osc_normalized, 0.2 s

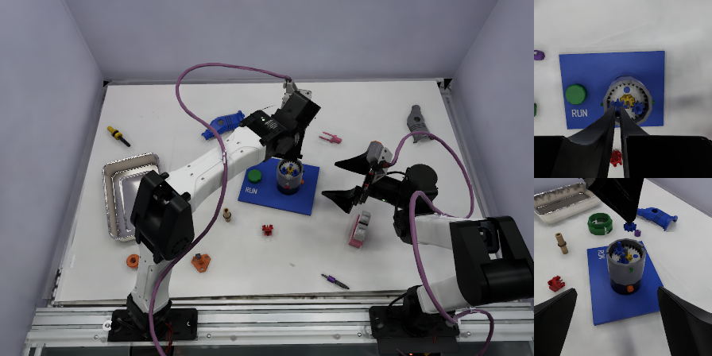R 307 -127 158, 43 90 -1, 90 -43 0, 85. L 382 -16 172, 62 -18 -77, -26 -97 2, 6. Camera -155 47 969, 50 -1 -87, -1 -100 1

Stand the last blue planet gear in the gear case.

[0.000, 0.000, 0.000, 0.000, 0.000, 0.000, -1.00, 0.009, -0.053, -0.043, 0.002, -0.006, 0.005, 1.00]
